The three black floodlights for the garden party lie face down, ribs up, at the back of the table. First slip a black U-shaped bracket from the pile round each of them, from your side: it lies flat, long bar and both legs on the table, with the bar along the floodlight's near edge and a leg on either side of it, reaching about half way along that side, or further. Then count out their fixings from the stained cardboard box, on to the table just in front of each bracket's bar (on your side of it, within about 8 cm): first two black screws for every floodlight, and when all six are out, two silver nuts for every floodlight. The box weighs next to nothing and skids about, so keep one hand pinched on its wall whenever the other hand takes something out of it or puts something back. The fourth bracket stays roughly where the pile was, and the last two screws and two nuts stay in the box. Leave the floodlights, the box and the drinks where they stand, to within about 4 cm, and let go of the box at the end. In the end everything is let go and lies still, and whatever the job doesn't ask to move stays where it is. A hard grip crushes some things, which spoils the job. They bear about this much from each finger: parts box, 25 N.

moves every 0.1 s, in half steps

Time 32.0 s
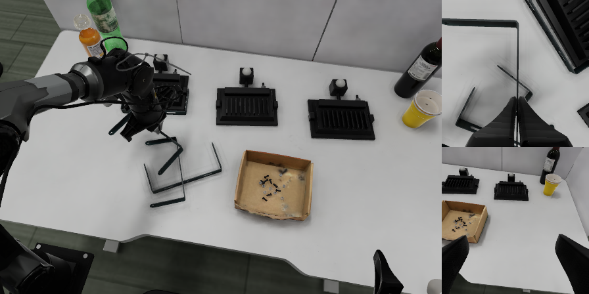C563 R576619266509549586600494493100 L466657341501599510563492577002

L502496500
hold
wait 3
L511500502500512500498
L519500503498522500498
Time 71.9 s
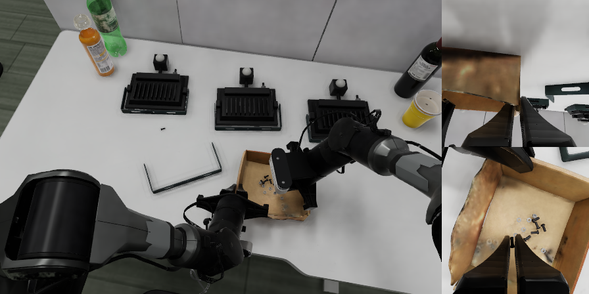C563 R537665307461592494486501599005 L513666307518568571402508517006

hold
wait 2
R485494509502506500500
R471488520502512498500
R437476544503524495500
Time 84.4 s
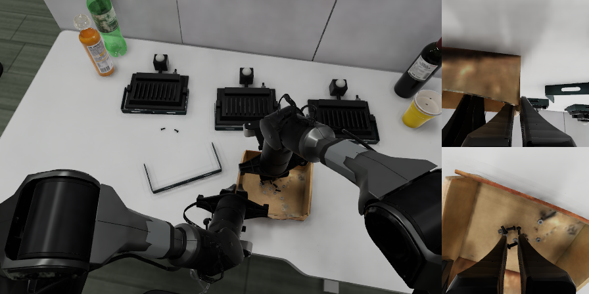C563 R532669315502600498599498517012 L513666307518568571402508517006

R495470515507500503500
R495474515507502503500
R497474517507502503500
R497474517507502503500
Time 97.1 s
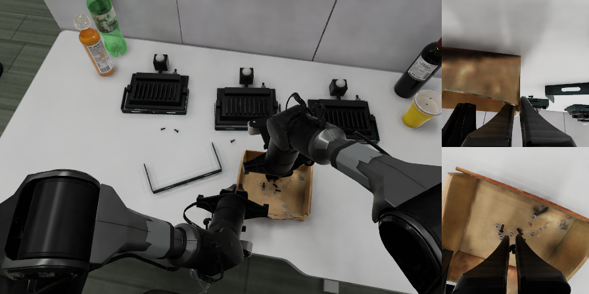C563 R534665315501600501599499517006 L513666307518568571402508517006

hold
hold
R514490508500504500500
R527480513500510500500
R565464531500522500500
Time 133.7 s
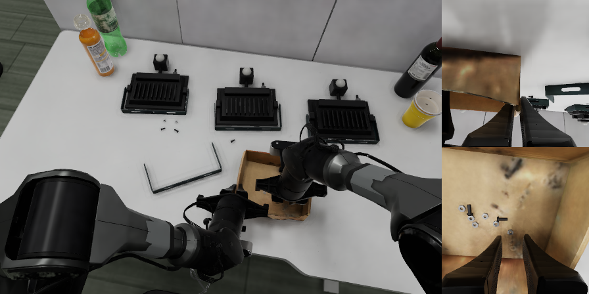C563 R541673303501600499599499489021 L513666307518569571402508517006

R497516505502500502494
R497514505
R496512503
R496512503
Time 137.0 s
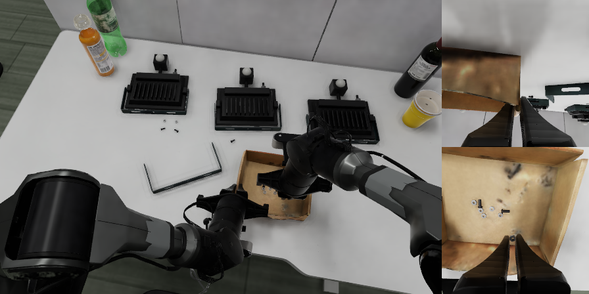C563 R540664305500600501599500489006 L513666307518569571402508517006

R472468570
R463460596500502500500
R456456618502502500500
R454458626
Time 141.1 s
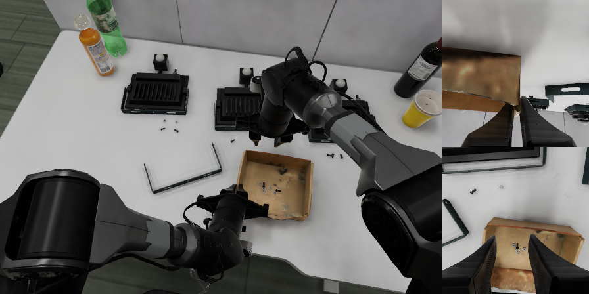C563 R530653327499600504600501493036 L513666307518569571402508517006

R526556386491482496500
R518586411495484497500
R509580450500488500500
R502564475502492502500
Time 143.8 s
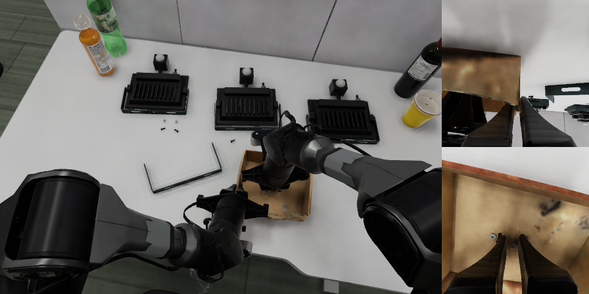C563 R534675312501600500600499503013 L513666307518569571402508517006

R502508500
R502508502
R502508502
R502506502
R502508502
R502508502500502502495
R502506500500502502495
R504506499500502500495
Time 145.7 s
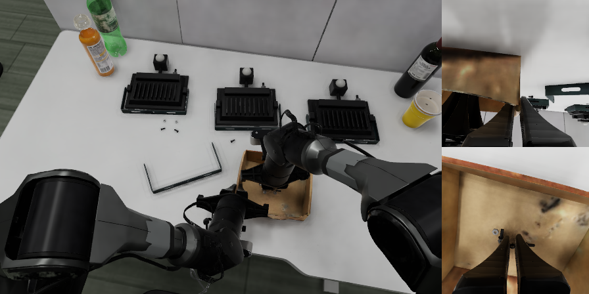C563 R533672311501600500600499503006 L513666307518569571402508517006

R504432491
R502450498
R500466500
R500476502
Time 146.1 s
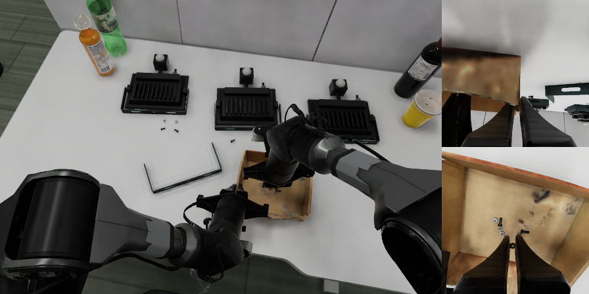C563 R534668310501600500600499503006 L513666307518569571402508517006

R498480502
R498480502
R499480504
R499482504
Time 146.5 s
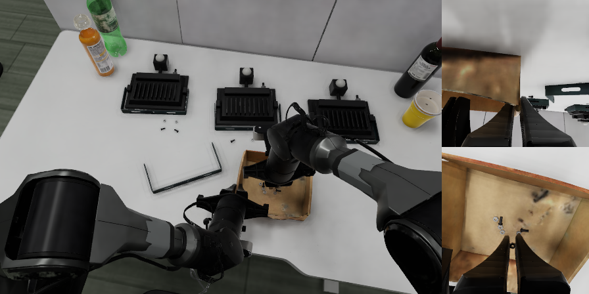C563 R534666311501600500600499503006 L513666307518569571402508517006

R498490502
R500496500
hold
hold
R500490512
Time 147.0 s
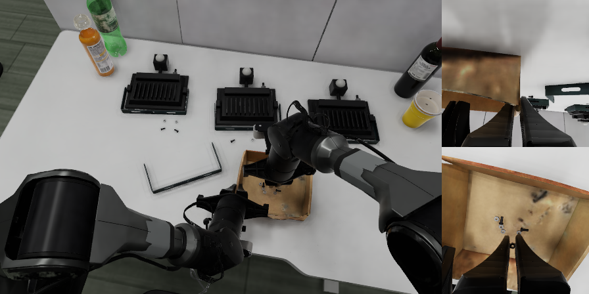C563 R534665311501600501600499503006 L513666307518569571402508517006

R499480527500502500500
R497458560502504502500
R499446584500508502500
R499458604500510502500
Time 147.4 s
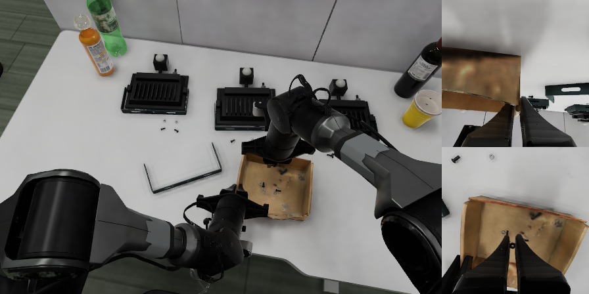C563 R533656322500600504600501499006 L513666307518569571402508517006

R498474610500510500500
R497524604498508500500
R497564594496508501500
R500594567494506499500
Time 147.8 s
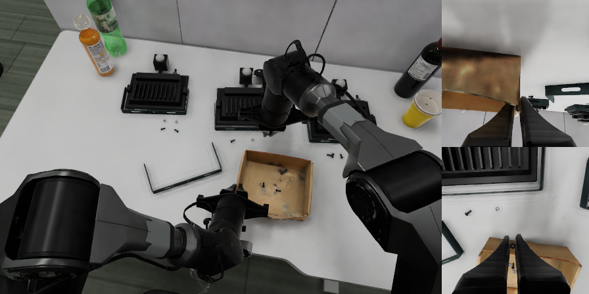C563 R532657339499600506600501493006 L513666307518569571402508517006

R500608547491504497500
R498592525494500499500
R499572514494500499500
R498546511
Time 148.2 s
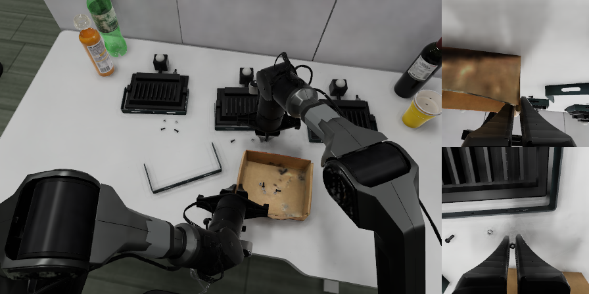C563 R532672343502600500600498492006 L513666307518569571402508517006

R500528510
R499518508
R499512506
R499512506
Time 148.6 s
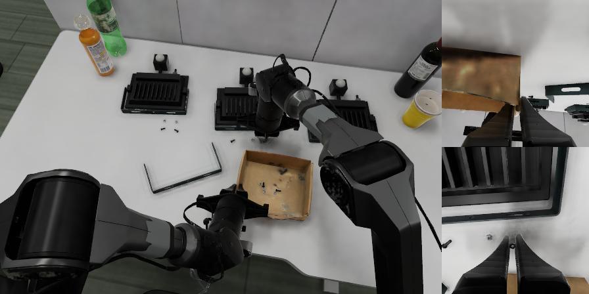C563 R532674344502600500600498492006 L513666307518569571402508517006

R499512506
R499512506
R501510504
R500506502
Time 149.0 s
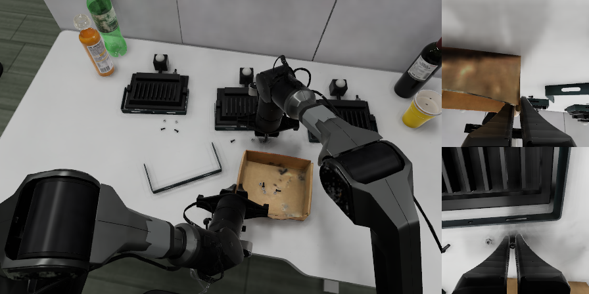C563 R532675345501600500600499492006 L513666307518569571402508517006

hold
hold
hold
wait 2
R500500498500500500514
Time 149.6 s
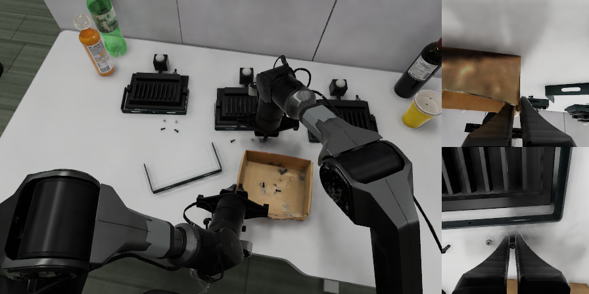C563 R532675345501600500600499492008 L513666307518569571402508517006

R500500498500500500509
hold
hold
hold
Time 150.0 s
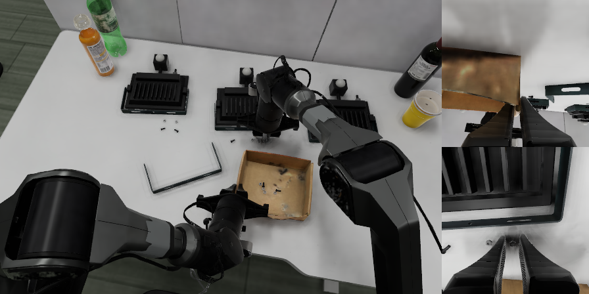C563 R532675345501600500600499492015 L513666307518569571402508517006

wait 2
R500496500
R500492500
R499470496502502502500
R498448490505504503500
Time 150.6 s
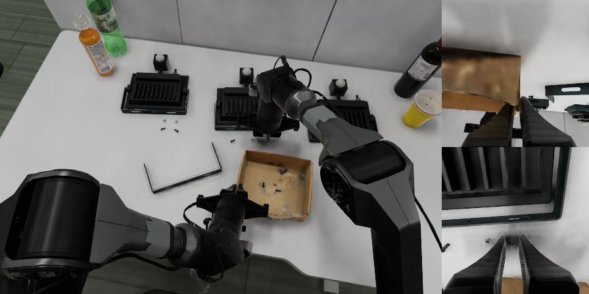C563 R532674344501600501600499492015 L513666307518569571402508517006

R499410470509514504521
R495384452509522504521
R492386422505536503511
R487400397496544503500
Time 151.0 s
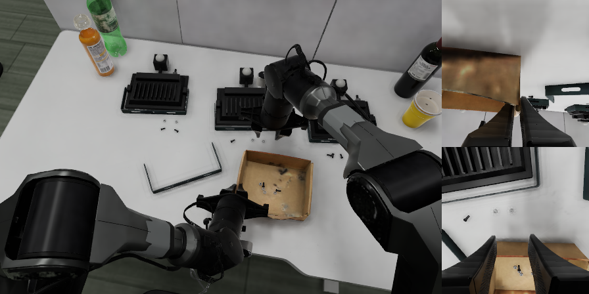C563 R532659339499600506598503482036 L513666307518569571402508517006

R487456372492554501500
R487504360490560500500
R487556372492558499500
R485584393496552501500
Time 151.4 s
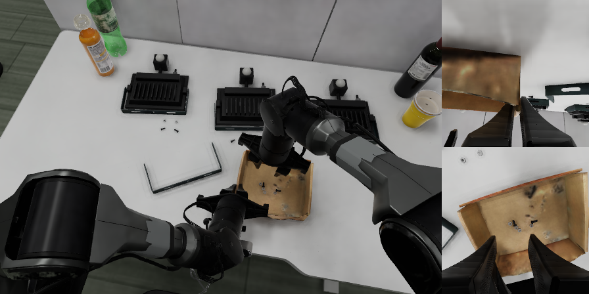C563 R530656316501600500588499453036 L513666307518569571402508517006

R487578429500538502500
R490560457503526504500
R491530483505514503500
R493510495503506504500
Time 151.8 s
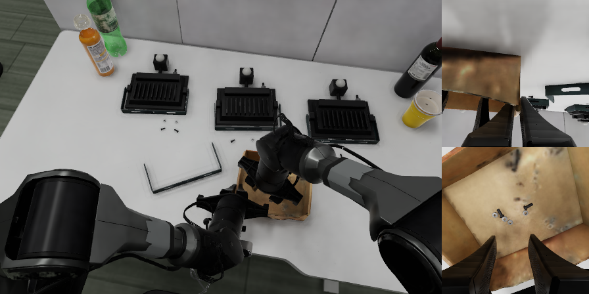C563 R529668306501600500579499439036 L513666307518569571402508517006

R494502499
hold
hold
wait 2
R500506498500500498495
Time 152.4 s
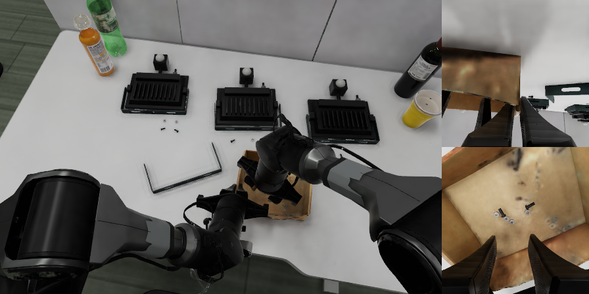C563 R529668306500600501579501438036 L513666307518569571402508517006

R498514498500500498495
R498526500500500500492
R500538500500500500492
R502536500500500498492
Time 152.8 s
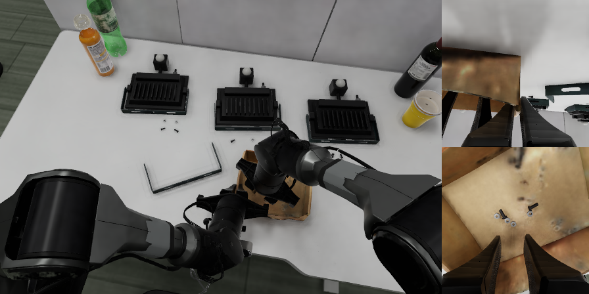C563 R528671306499600501578501438024 L513666307518569571402508517006

R502530500498500498492
R502520500498500498492
R502516502500500498494
R502512500
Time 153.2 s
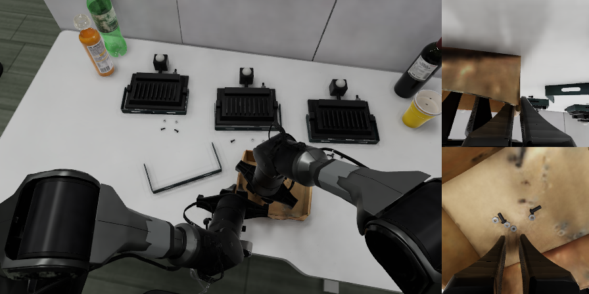C563 R528674306499600501578501438014 L513666307518569571402508517006

R502512500
R504510499
R504508499
R504508499
R506506501
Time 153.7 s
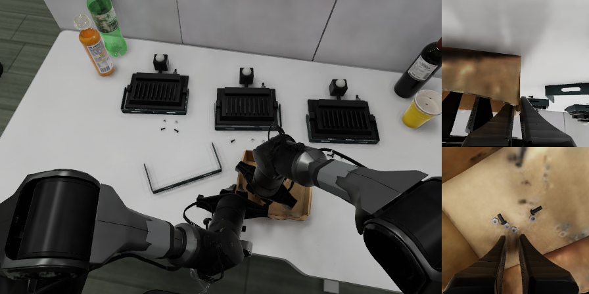C563 R528675306500600501578501437014 L513666307518569571402508517006

R509504504
R512502508
R512502510
R513500514
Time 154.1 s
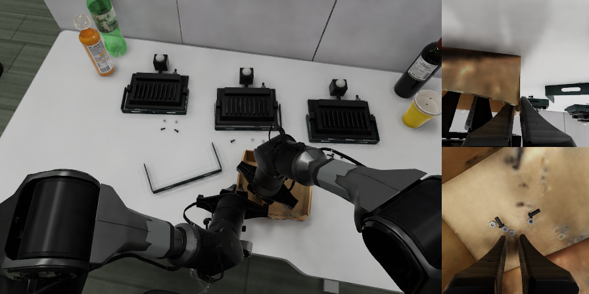C563 R529675306500600500578500437014 L513666307518569571402508517006

R510498512
R508498513
R506496511
R504496511
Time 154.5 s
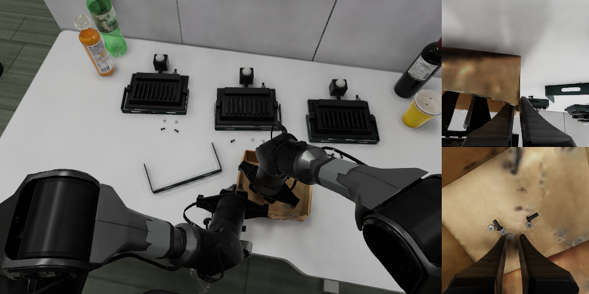C563 R530676307500600500578500437014 L513666307518569571402508517006

R504500511
R504502511
R504504509
R504506509
R504506509
R504506509
R504506509
R504506509
R504506509500498500495
R504506509500498500495
R505506507500500500495
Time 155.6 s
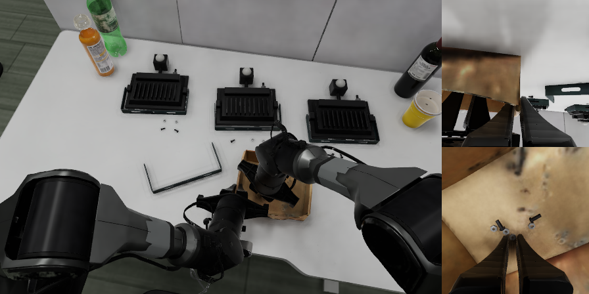C563 R529676307500600501578501438008 L513666307518569571402508517006

R507506505500500500495
R507506505500500498495
R507506505500500498495
R507506505500500498495
R507506503500500498506
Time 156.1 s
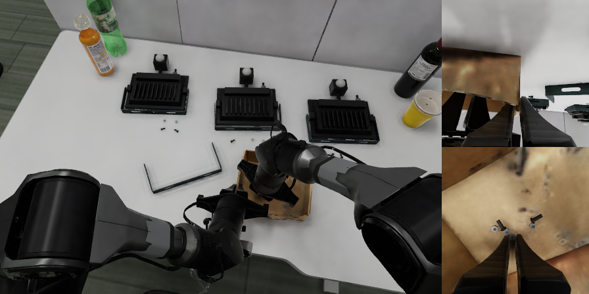C563 R529676307499600501579501438006 L513666307518569571402508517006

R507506503
R507498503
R507490503
R506466501
R504442499
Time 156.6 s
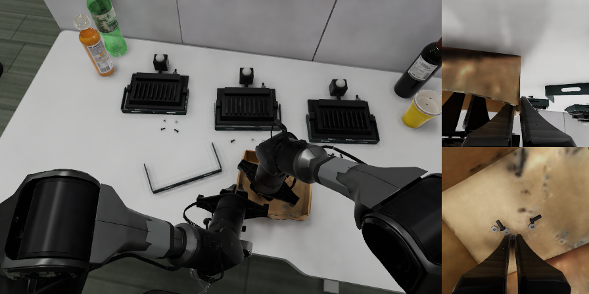C563 R530675307500600500579500438006 L513666307518569571402508517006

R502432498
R495432495
R495452495
R495468497
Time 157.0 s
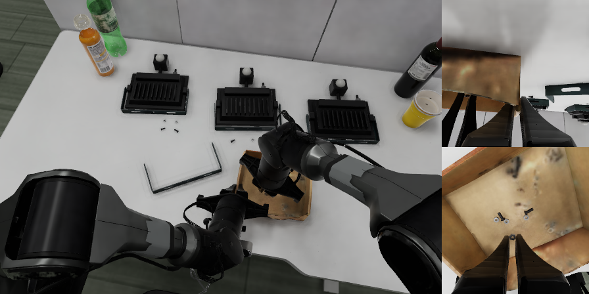C563 R530668307500600500579500438006 L513666307518569571402508517006

R496478499
R494480499
R494480499
R494480499
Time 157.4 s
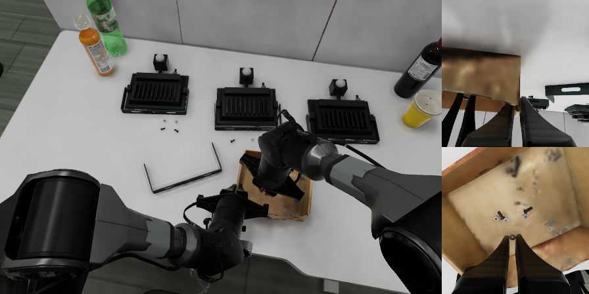C563 R530667307500600500579500438006 L513666307518569571402508517006

R494484501
R496490501
R498496500
hold
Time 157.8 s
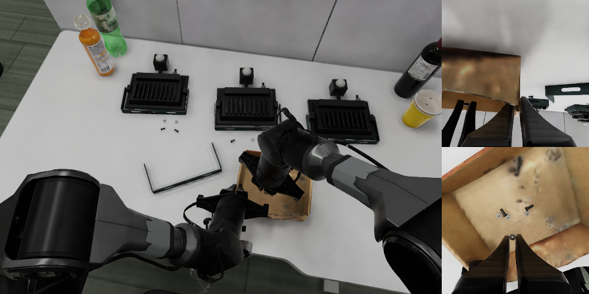C563 R529665307500600501579500438006 L513666307518569571402508517006

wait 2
R516494507500506500500
R533490514500512500500
R571476532500524500500
R602468546500534500500
R628464556500542500500
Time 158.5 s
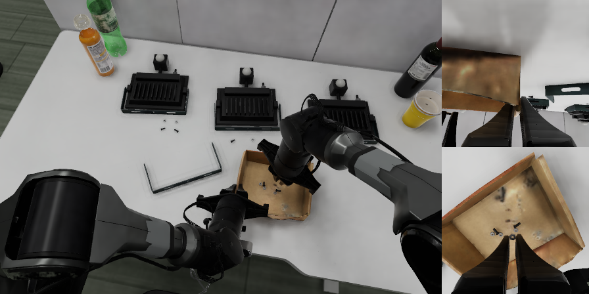C563 R538662311500600501571501430006 L513666307518569571402508517006

R639466560500546500500
R643486561500546500500
R643504561500544500500
R639536560498542500500
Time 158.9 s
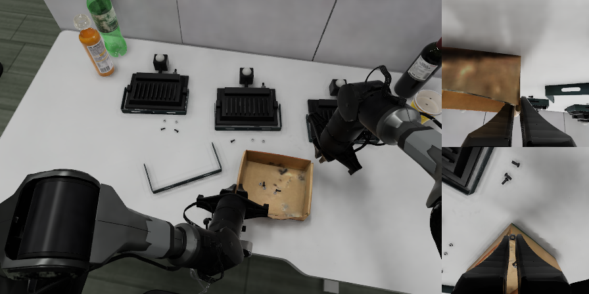C563 R564657324500600503546503411006 L513666307518569571402508517006

R636558556496542501500
R616574548496536501500
R599578543498530500500
R562572529500520500500
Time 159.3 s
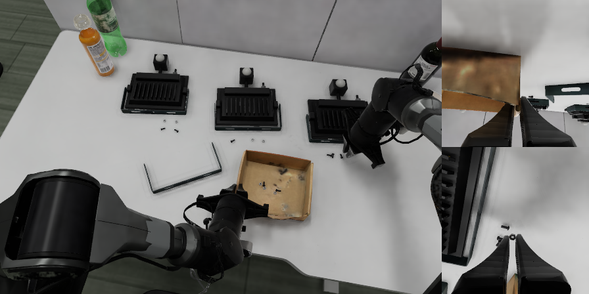C563 R581666330500600500528499404006 L513666307518569571402508517006

R536564520502512500500
R518546511
R510532508
R507522503
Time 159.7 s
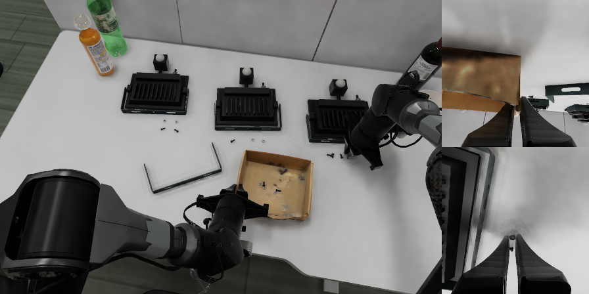C563 R585673333501600500524500403006 L513666307518569571402508517006

R506516501
R506514501
R506514499
R506514499
R506514499
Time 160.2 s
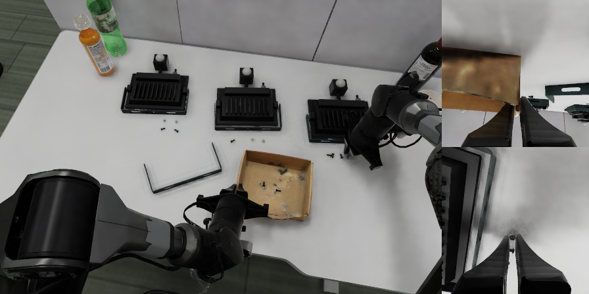C563 R585674333501600501524501403006 L513666307518569571402508517006

R506512499
R504508497
R502504498
hold
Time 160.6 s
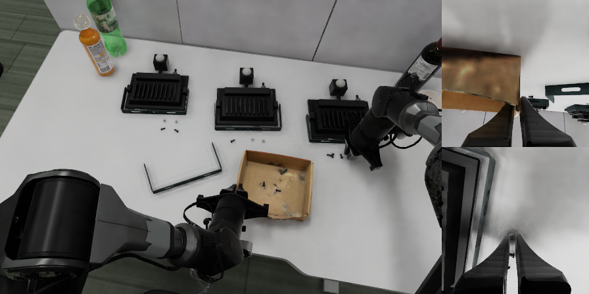C563 R585675333501600501523501403006 L513666307518569571402508517006

hold
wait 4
R500500500500500500514
R500500500500500500508
R500498500
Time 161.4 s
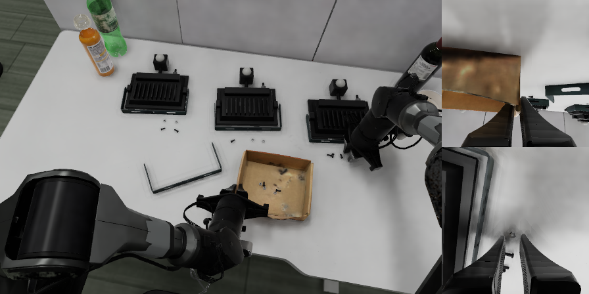C563 R585675333501600501523500403015 L513666307518569571402508517006

R500494500
R493476495500496500500
R486458490500492500500
R457430477500480500522
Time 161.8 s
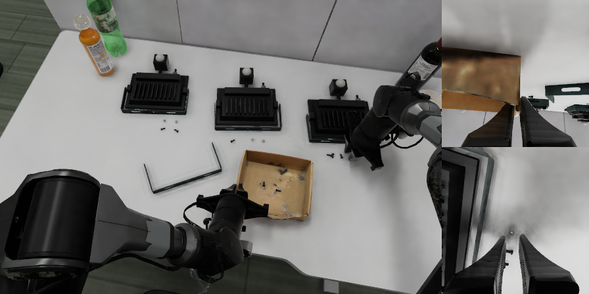C563 R585673332501600501524501403020 L513666307518569571402508517006

R430408464500468500522
R399400449500454500510
R385400440498446500500
R373420430498440500500
